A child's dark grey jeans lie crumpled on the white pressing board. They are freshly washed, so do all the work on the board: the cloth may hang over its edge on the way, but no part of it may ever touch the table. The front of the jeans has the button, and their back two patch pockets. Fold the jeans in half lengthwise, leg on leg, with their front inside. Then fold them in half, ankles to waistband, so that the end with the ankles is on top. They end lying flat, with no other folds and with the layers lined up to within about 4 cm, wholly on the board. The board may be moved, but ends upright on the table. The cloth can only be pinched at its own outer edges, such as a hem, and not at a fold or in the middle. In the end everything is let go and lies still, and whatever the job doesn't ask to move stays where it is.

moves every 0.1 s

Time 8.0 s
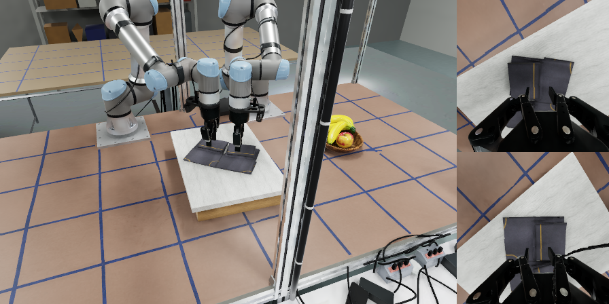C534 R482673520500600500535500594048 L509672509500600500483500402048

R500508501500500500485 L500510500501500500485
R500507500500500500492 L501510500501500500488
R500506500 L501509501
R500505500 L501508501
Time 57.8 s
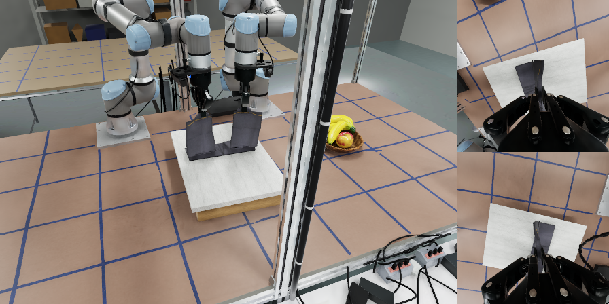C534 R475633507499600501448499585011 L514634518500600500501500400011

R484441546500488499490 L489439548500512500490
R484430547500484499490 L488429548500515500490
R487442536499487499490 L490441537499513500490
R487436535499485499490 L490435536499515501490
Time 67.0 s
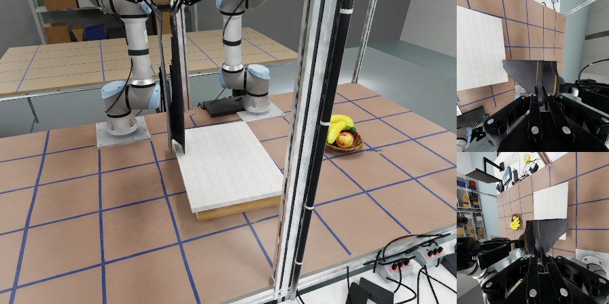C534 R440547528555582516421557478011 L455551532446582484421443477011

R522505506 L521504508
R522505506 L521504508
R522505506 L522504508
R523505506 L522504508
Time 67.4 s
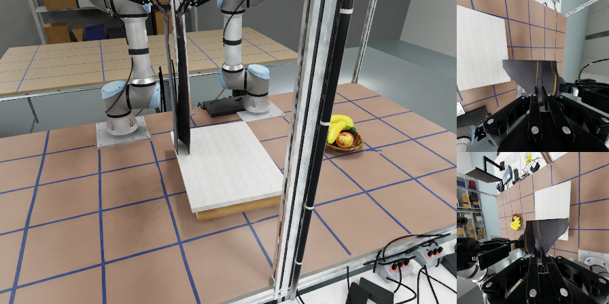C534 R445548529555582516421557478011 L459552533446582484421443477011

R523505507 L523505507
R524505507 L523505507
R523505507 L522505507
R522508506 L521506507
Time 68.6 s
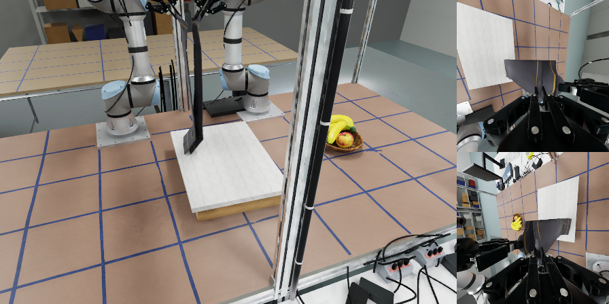C534 R458556533555582516421557478011 L472559537445582485421443477011

R507523502 L506517502
R506519502 L505514502
R505519502 L505514502
R506520502 L505515502
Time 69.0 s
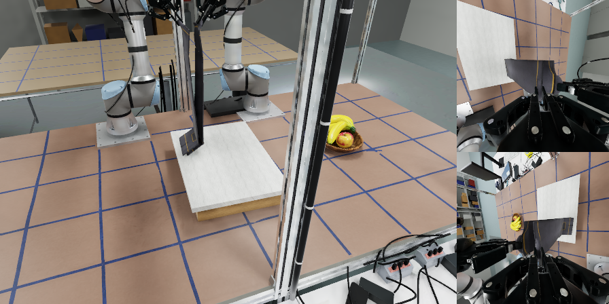C534 R460561533555582516421557478011 L474562537445582485421443477011

R506521501 L505516502
R506522501 L506517502
R506523501 L506518502
R510520503 L510516503
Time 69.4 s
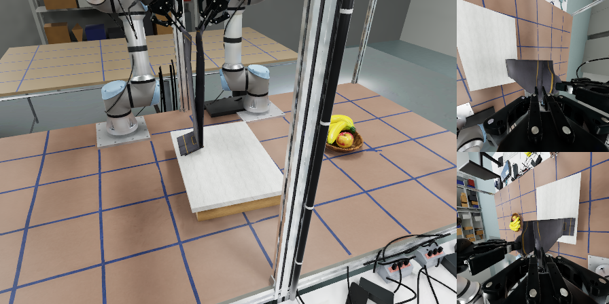C534 R461567534555582516421557478011 L475567538445582485421443477011

R514518504 L513515504
R514513504 L513511504
R516510505 L515509505
R518508505 L517507506
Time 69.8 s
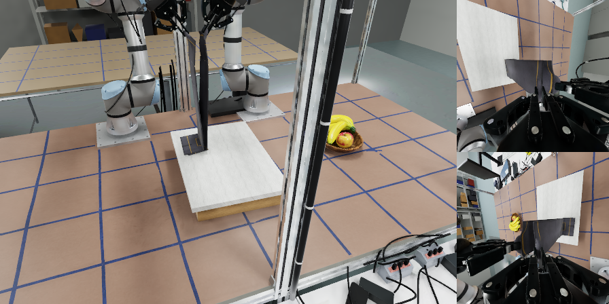C534 R464570535555582516421557478011 L478570538445582484421443477011

R520507506 L519506507
R522507506 L521506507
R523508506 L522506508
R521507505 L521505507
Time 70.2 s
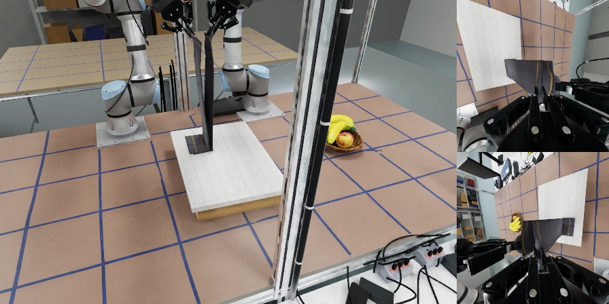C534 R469571536555582516421557478011 L483572540445582484421443477011

R521507505 L521505507
R521507505 L521505507
R522507506 L521505507
R523507506 L522506507
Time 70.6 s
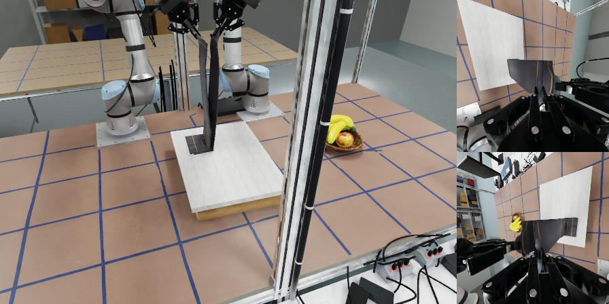C534 R474573537555582516421557478011 L488573541445582484421443477011

R523507506 L522506507
R521507506 L520505507
R520509505 L520507507
R520511505 L519509507
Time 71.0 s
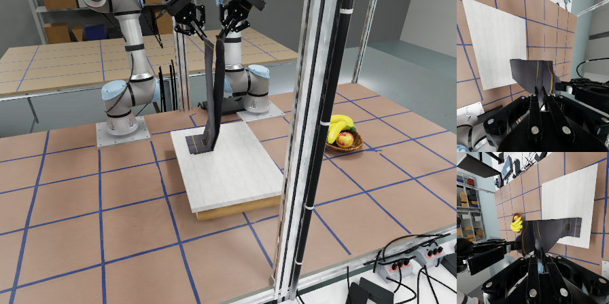C534 R479575539555582516421557478011 L494575543445582484421443477011

R519513505 L518511506
R518514504 L517512506
R517514504 L516512505
R516513504 L515511505
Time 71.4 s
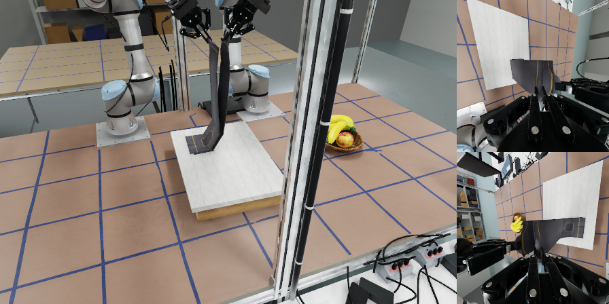C534 R484578540555582516421557478011 L498578544445582484421443477011

R514512503 L513510505
R512511503 L511510504
R511511502 L510510504
R509511502 L508509503
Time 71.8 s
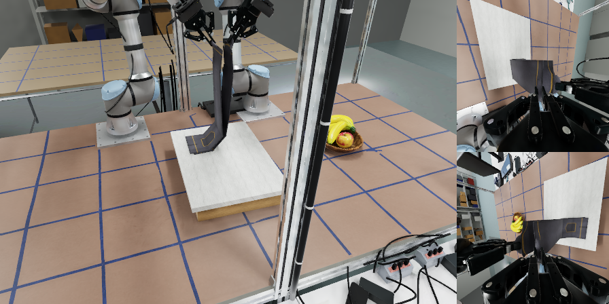C534 R487580541555582516421557478011 L501580545445582485421443477011

R508510502 L507509503
R507510501 L507508502
R506509501 L506507502
R506508501 L505506502
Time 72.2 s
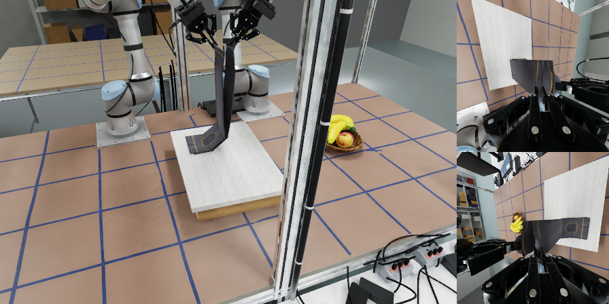C534 R488583542555582516421557478011 L503583546445582485421443477011

R505507501 L505505501
R505506501 L504505501
R504506500 L504504501
R504506500 L504504501
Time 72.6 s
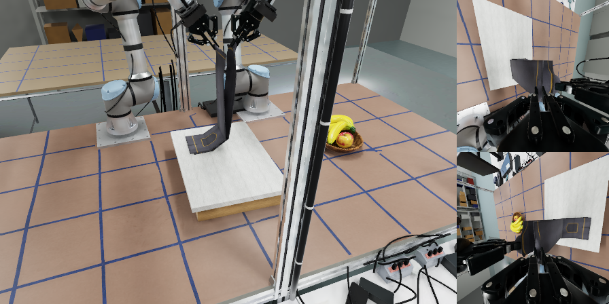C534 R489584542555582516421557478011 L504584546445582485421443477011

R504505500 L503504501
R504505500 L503503501
R503504500 L503503501
R503504500 L503503501
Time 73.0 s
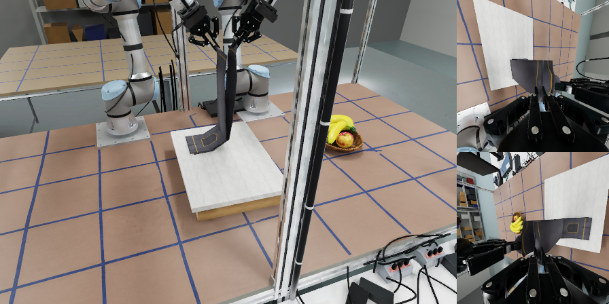C534 R490585542555582516421557478011 L504585546445582485421443477011

R503504500 L503503501
R503504500 L502503501
R503504500 L502503501
R503504500 L502503501
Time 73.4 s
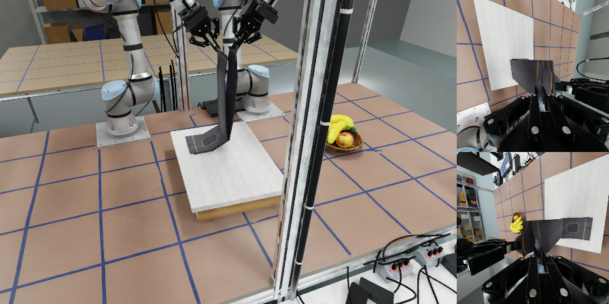C534 R491586542555582516421557478011 L505586546445582485421443477011

R503505500 L502502501
R503505500 L503502501
R502504500 L502502501
R502503500 L502501501
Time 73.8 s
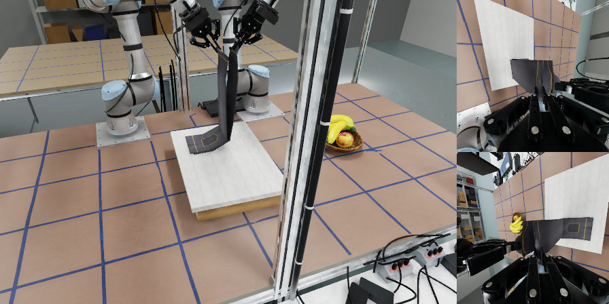C534 R491586543555582516421557478011 L505586546445582485421443477011

R501502500
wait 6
R505502501 L505503502
R510504502 L510507503
R515507504 L514510504
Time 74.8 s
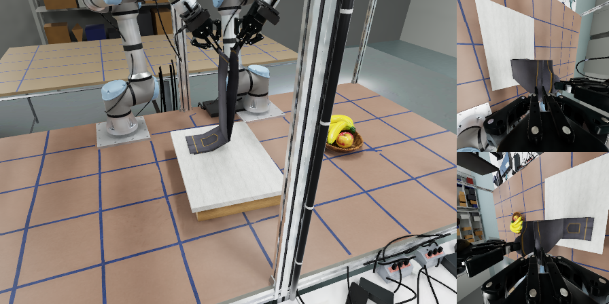C534 R492587543555582516421557478011 L507587547445582484421443477011

R518509505 L517512505
R519509506 L519512505
R519510506 L519512505
R520510506 L520513506
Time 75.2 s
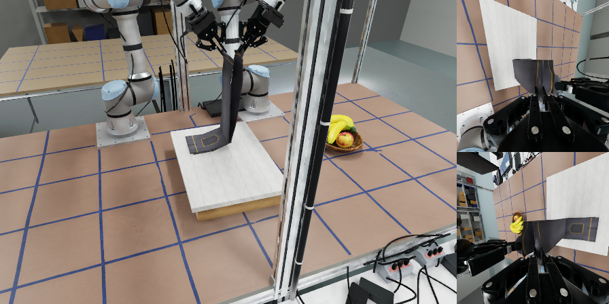C534 R497590544555582516421557478011 L511590548445582484421443477011

R520510506 L520513506
R520510506 L520513506500501500490
R520510506 L520513506
R518513505 L518515505
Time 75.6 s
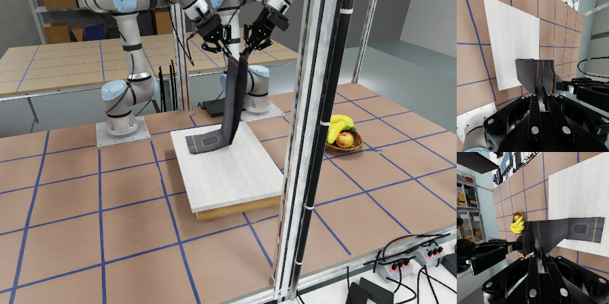C534 R502592545555582516421557478011 L516593549445582485421443477011

R516516505 L516516504
R514519504 L514518503
R512520504 L513519503
R512521503 L512519503
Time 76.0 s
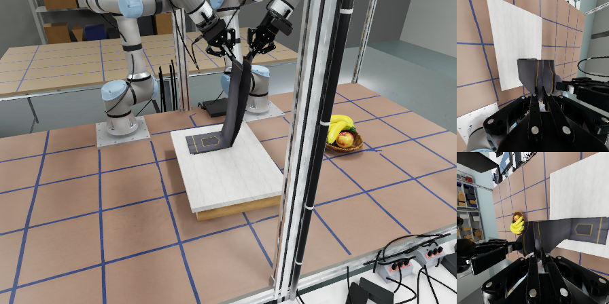C534 R505596546555582516421557478011 L519596550445582485421443477011

R510520503 L511518503
R504519501 L504517501
R497519499 L498517499
R492519498 L492517497
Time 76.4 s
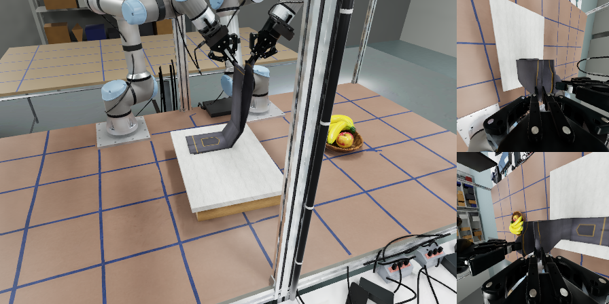C534 R507601547555582516421557478011 L521601551445582485421443478011

R488518497 L488517496
R485517496499501500490 L485517495
R484517496 L484516495
R484517495 L483516494
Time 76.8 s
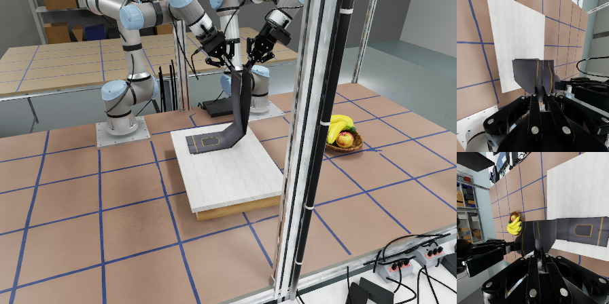C534 R504606546555582516421557478011 L518605550445582485421443477011

R485515496 L485515495
R485515495500500499490 L484514495500501499490
R484515495500500498490 L484514495500501498490
R484515495501500497490 L483513495501501496490
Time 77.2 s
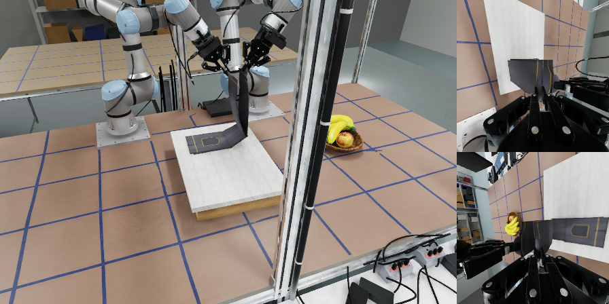C534 R500610545555582516421557479011 L514609549446583485420444478011

R483515495501500496490 L483514495501501495490
R486512496501500497490 L486511495501500496490
R486512496501501496490 L486511495501500496490
R486512496501501496490 L486512495502500496490
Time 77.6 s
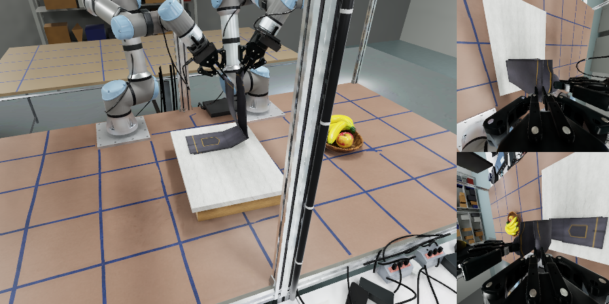C534 R496613544557580516422559479011 L511611548449585486418447478011

R485513496501501496490 L485513495502500495490
R484514496500500496490 L484514495502500495490
R487511497500500497490 L486511496502500495490
R487512497 L486512496502500495490
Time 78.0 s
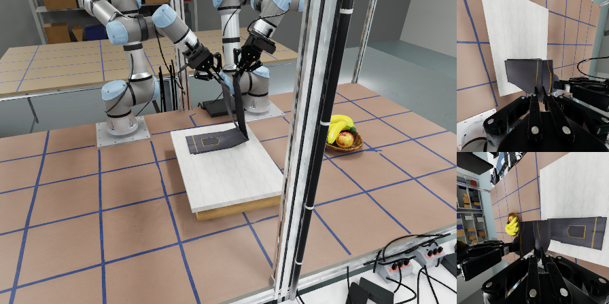C534 R493617543560579517424562480011 L507614547452587487416451477011

R487513496500500497490 L486512496502501495490
R486514496 L486514495502501495490
R485516496501500497490 L485515495502501495490
R486515496501500497490 L486514495501500495490
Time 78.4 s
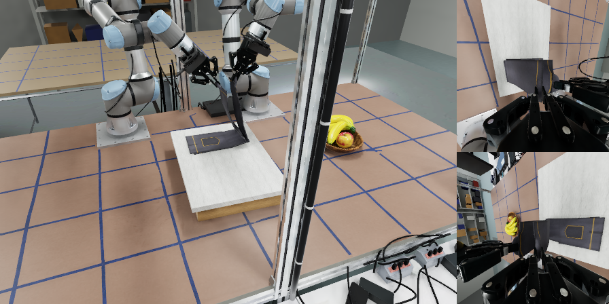C534 R490620542561577517425563480011 L504617546456589488414454477011

R485515496501500497490 L486514496501500495490
R485516496500500497490 L486514496501500494490
R485516496 L485515496502500494490
R485517496500500497490 L485515495502500494490
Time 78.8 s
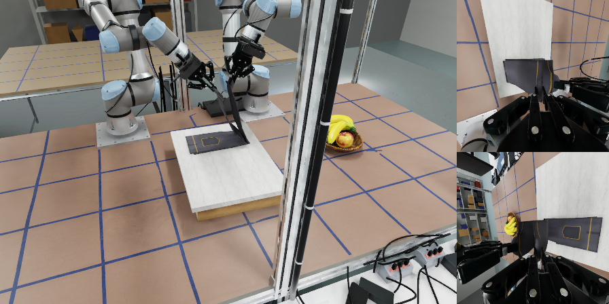C534 R486624541563576517426565481011 L501620545460591489412459477011

R486515496 L486514496502500495490
R486516496 L486514496502500495490
R486516496500501498490 L487514496502500495490
R486517496 L487514496502500494490
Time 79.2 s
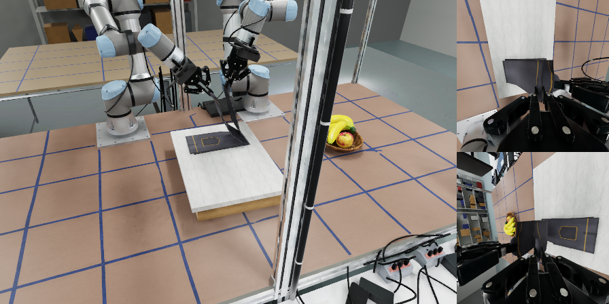C534 R483629540564575517427566481011 L498623544464593491410463476011

R486518496 L487514496502500494490
R486517497 L487513496501500494490
R486518497500500499490 L487513496501500494490
R486518497 L487513496501500494490
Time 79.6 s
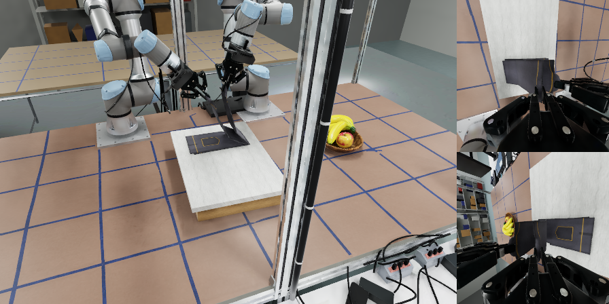C534 R479633539564575517428567481011 L495627544469595492409468476011

R486518496 L487513496501501494490
R486518496500500498490 L487513496502501494490
R487517496 L488513496502501495490
R487518496 L488512495502500495490
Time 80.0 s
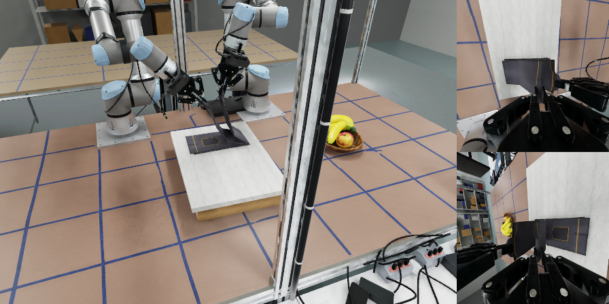C534 R476638539565574517428567482011 L492630543474596493407473476011

R487518496 L489512496501500495490
R487519497500500498490 L489512496501500495490
R487519497 L489511496501500495490
R488518497 L489511496501500495490
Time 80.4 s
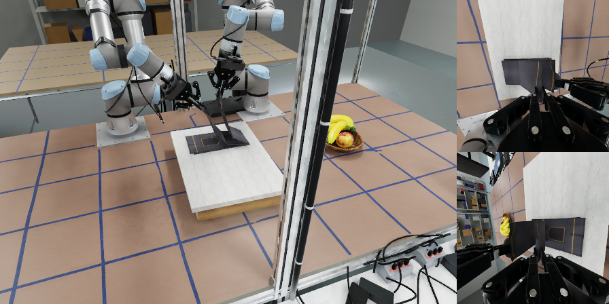C534 R473642538566573518429568482011 L490633542478597494406477475011

R488518497501501498490 L489510496501500495490
R488518497 L489511496501500495490
R488519497 L489511496501500495490
R487520496500500498490 L488511496501500495490
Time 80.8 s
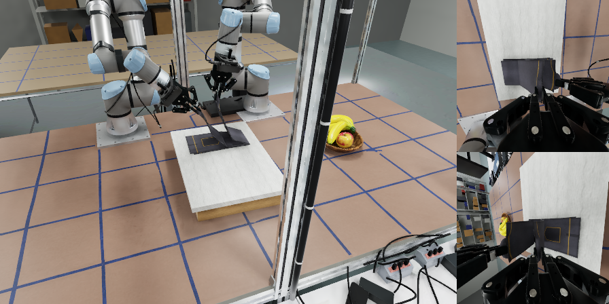C534 R470647537567572518430569483011 L487635542482598495405481475011

R488519496 L489511496501500495490
R488519496500500498490 L489510496501500496490
R489520497 L490509496501500496490
R489520497500500498490 L490509496501500496490
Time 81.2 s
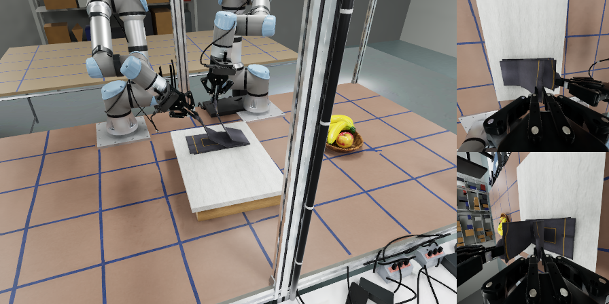C534 R467652536568571518431570483011 L485638541485599496404485475011

R489521497 L491509497501500496490
R490520497501500498490 L491508497501500496490
R489520497 L491508497501500496490
R489520497501500498490 L491508497501500496490
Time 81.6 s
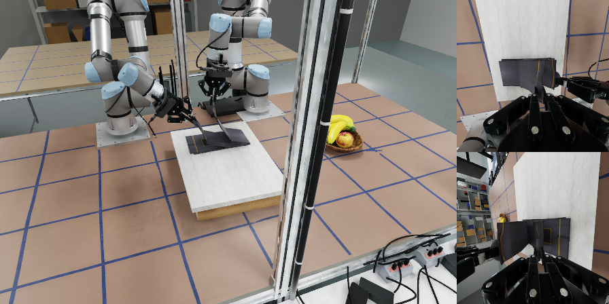C534 R465656536569570518432571483011 L483639541488599497404488475011

R489521497 L491509497501500496490
R489521497500500498490 L491509497501501496490
R490520497 L491509497501501496490
R490520497500500497490 L491508497501500496490
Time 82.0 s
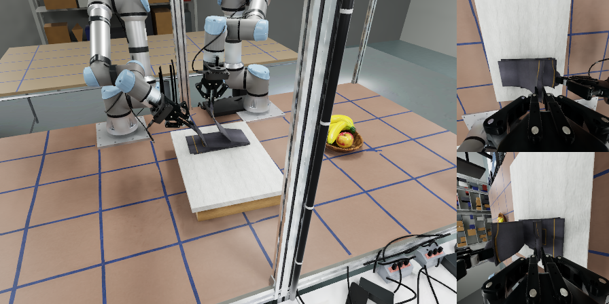C534 R462662535570569518433572483011 L481642540492600498403492475011

R491520497500500497490 L491508497501500496490
R491521497501500497490 L491508497501500496490
R491522497501500497490 L491508497501500496490
R493517498 L493507497501500497490
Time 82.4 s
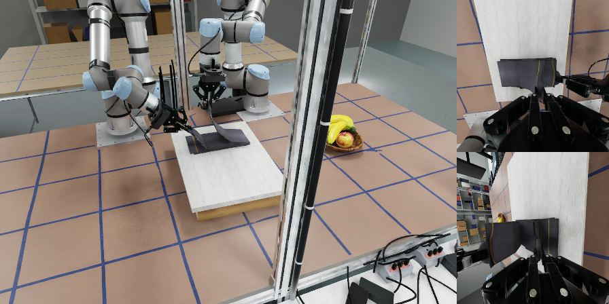C534 R460666535571568519434573484011 L480643540495600499403495475011

R493517498500500497490 L493507497501500497490
R493517498 L493507497501500497490
R492519498500500497490 L493507497501500496490
R492521497501500497490 L492508497501500496490
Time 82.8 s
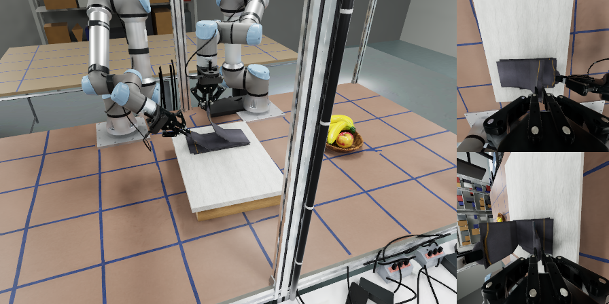C534 R458671534573566519436575484011 L478645539498600500403498475011

R494517498 L493506498501500497490
R496511498500500498516 L492508498501500497490
R497506499500500499516 L490510497501500497490
R499503499500500499516 L488512497501500496490
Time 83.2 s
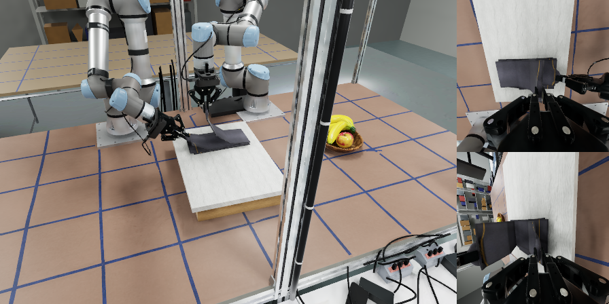C534 R457674534574565519437576484011 L477647539500600500403500475011

R499501499500501499516 L487513496501500496490
R496497496500501500538 L489511496501500496490
R493492493500500501526 L491509497501500496490
R489489491499500501526 L493507497501500497490
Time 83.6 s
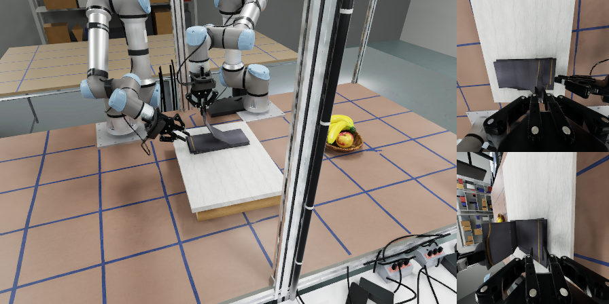C534 R456674534574565519437576485032 L474650538504600501403504475011

R487485489499500502526 L494505498501500497490
R486484487499500502516 L495505498501500497490
R485483487 L495504499501500497490
R485483487499500502500 L495504499501500496490
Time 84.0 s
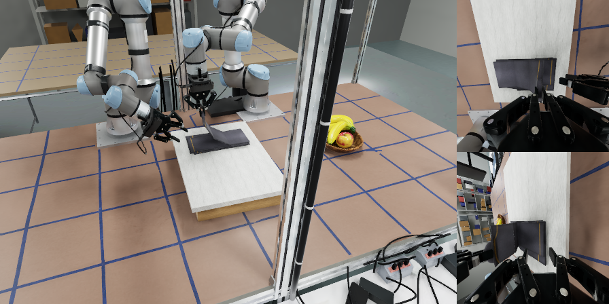C534 R453671531573566519436575484053 L473651538506600502403507475011

R485484487 L495504499500500496490
R485483488499500503500 L495504499500500496490
R485483487 L495504498500500497490
R485483487 L495505498501500497490
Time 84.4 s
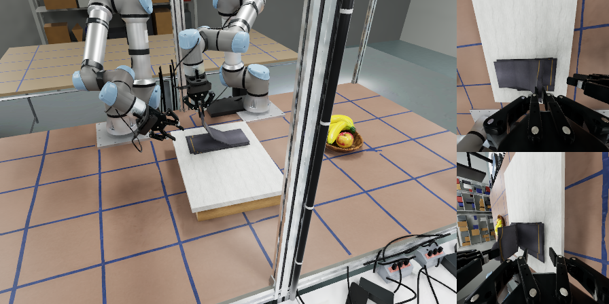C534 R449667528572567519435574484053 L472651538510600502404510475011

R485483487499500503500 L495505498501500497490
R485483487 L495505498501500497490
R485483487 L495505499501500497490
R485482487499500502500 L495504499501500496490
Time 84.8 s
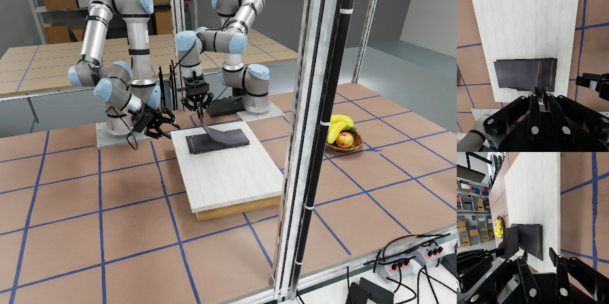C534 R446664526571568518434573484053 L471652537512599503404512475011

R486483488 L496504499501500497490
R486483488499500502500 L496504499501500497490
R485483488499500503500 L496504498501500497490
R485483487499500503500 L495504498501500497490
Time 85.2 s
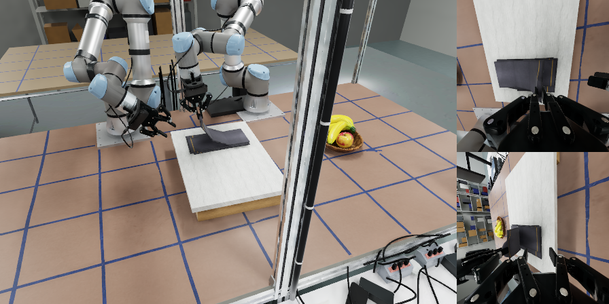C534 R443661523570569518433572484053 L471653537514599504404515475011

R485483487499500503500 L495504498501500496490
R485483487 L495505499501500496490
R484482487499499502500 L495505499501500496490
R484482487499499502500 L495505499501500496490
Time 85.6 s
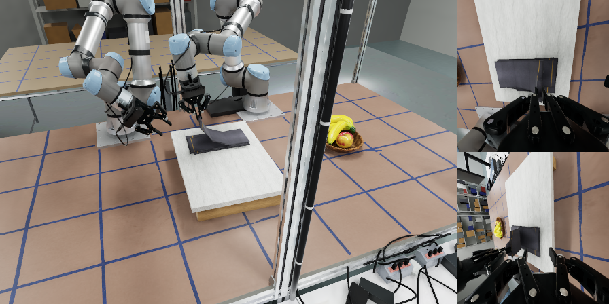C534 R439656520568571518431571483053 L470654537518598505405518475011

R485483488 L495504499501500497490
R485483488499500502500 L495504498501500497490
R486483488499500503500 L495504498501500497490
R485483488 L495504498501500497490
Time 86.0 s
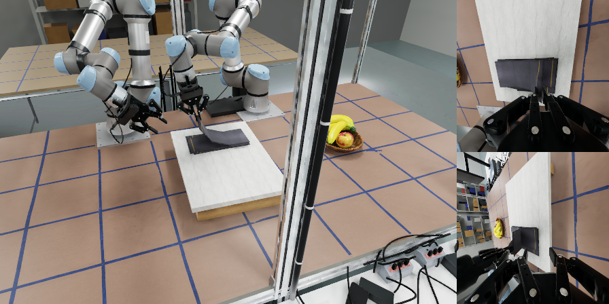C534 R435653517567572518430570483053 L469655537520598506405521476011

R485483487 L495505499501500497490
R485483487499500503500 L495505499500500497490
R485483487 L495505499500500496490
R485483487 L495505499500500496490
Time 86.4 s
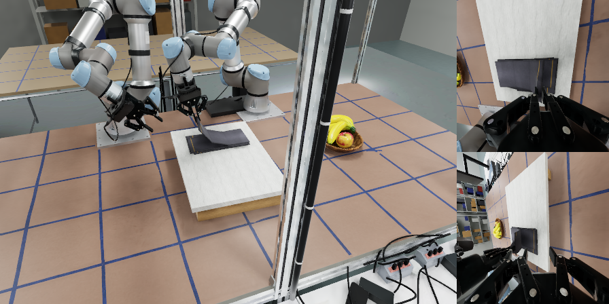C534 R432649514566573517429568482053 L468656536523597506406524476011

R485484488499500502500 L495504498501500496490
R487484487499500503535 L495505498501500496490
R488484485499500503535 L495505498501500496490
R490483484499500504535 L495505498501500495490
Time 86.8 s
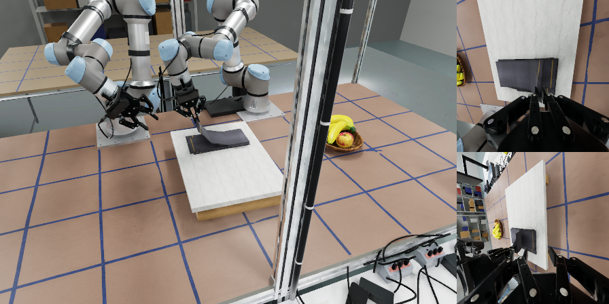C534 R429646511565574517428567482053 L467657536526596507407526476011

R490483483499500504535 L495506499502500495490
R491483482499500504524 L495506499502500494490
R491483482499500504510 L494506499502500494490
R491484482499500504500 L494506499502500494490
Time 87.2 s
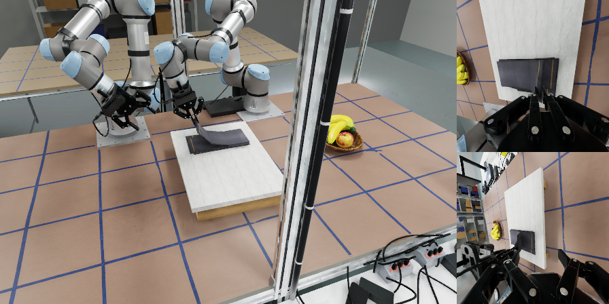C534 R427642507562576516426564482088 L466658536530595508408531476011

R491484482499500504500 L494506498501500494490
R492484483499500504500 L494506498501500494490
R492484483499500504500 L495506498501500494490
R492484482499500504500 L495506498501500494490
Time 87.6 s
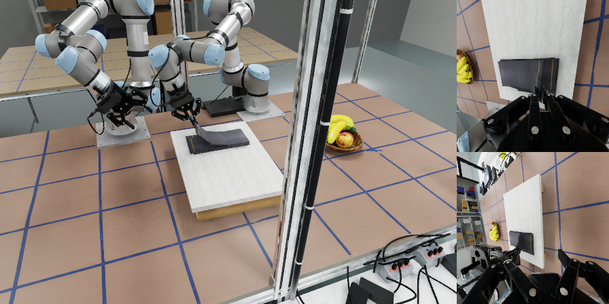C534 R424639502560579515424562481088 L465659536535593509410536477011

R492484482499500504500 L495507499502500494490
R492483482499500504500 L494507499502500494490
R492484483499499504500 L494506499502500495490
R492484483499499504500 L494506498501500495490
